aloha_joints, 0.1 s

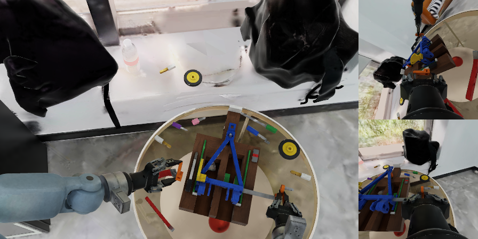R joints -149 -28 84 132 99 7 58, 460 -174 164, 76 12 -65, 15 -99 0, 9. L joints -21 -9 95 -124 -4 2 -13, 404 135 159, 63 -62 -46, -64 -9 -76, 63. Camera 129 17 1232, 37 15 -92, 39 -92 0
[-0.362, -0.153, 1.657, -2.167, -0.062, 0.041, -0.221, 0.60, -2.607, -0.492, 1.461, 2.300, 1.720, 0.128, 1.010, 0.09]

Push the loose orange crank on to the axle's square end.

[-0.362, -0.153, 1.657, -2.167, -0.062, 0.041, -0.221, 0.21, -2.612, -0.511, 1.463, 2.306, 1.727, 0.138, 1.028, 0.00]
